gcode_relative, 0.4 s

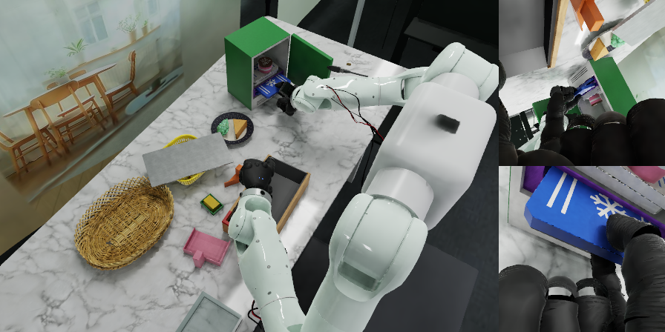R 514 -379 86, 85 -53 5, -5 2 100, 7, tips 12 -132 194, 5 -151 184, -9 -130 105, 7 -131 92, 23 -123 99. L 340 5 123, 14 -41 -90, 60 -69 41, 58, tips -43 109 208, -43 184 193, -21 130 100, -12 126 86, 11 123 92. Camera 24 545 1079, 32 -48 -82, -83 -55 0

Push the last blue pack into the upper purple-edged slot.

T1 G91 G1 X9.4 Y-2.4 Z0.0 A0.0 B0.0 C0.0 S0.0
T2 G91 G1 X0.0 Y0.0 Z0.0 A0.0 B0.0 C0.0 S58.9
